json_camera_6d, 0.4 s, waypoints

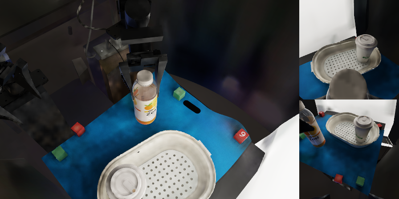R -297 21 577, 75 56 36, -36 79 -49, 74. L -11 -13 625, 14 98 -15, -99 13 -9, 61. Camera 670, 0 -54 -84
{"right": {"position": [-0.297, 0.021, 0.577], "rotation": [0.554, -0.234, -0.799, -0.365, 0.795, -0.486], "gripper": 0.074}, "left": {"position": [-0.011, -0.013, 0.625], "rotation": [0.068, -0.159, -0.985, -0.988, 0.129, -0.089], "gripper": 0.061}}

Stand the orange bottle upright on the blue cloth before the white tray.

{"right": {"position": [-0.297, 0.021, 0.577], "rotation": [0.554, -0.235, -0.798, -0.363, 0.795, -0.486], "gripper": 0.074}, "left": {"position": [-0.008, 0.005, 0.647], "rotation": [0.070, -0.144, -0.987, -0.986, 0.139, -0.090], "gripper": 0.055}}
